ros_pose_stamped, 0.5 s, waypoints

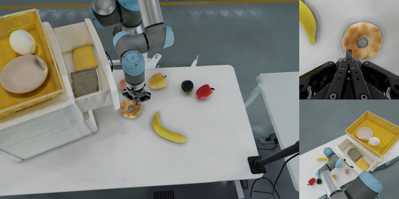R 449 259 89, 0 0 -100, 26 -97 0, 0. Camera 841 492 973, -43 -19 -88, -42 91 1
pose: {position: {x: 0.4495, y: 0.2587, z: 0.0894}, orientation: {x: -0.992, y: -0.129, z: -0.001, w: 0.001}}
gripper: {position: 0.0004}

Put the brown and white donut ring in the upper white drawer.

pose: {position: {x: 0.4497, y: 0.2589, z: 0.0661}, orientation: {x: -0.992, y: -0.129, z: -0.001, w: 0.000}}
gripper: {position: 0.0539}
